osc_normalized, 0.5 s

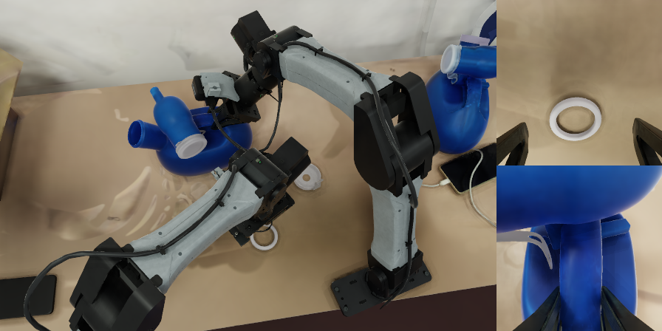R 414 -105 119, 7 67 -74, 100 -7 3, 31. L 200 -117 55, 3 -5 -100, 30 -95 6, 83. Camera 3 1 803, 38 -17 -91, -36 -93 3

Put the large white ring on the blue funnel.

[0.004, 0.000, 0.000, 0.000, 0.000, 0.000, 1.00, -0.052, -0.035, -0.064, -0.026, 0.173, 0.016, -0.71]
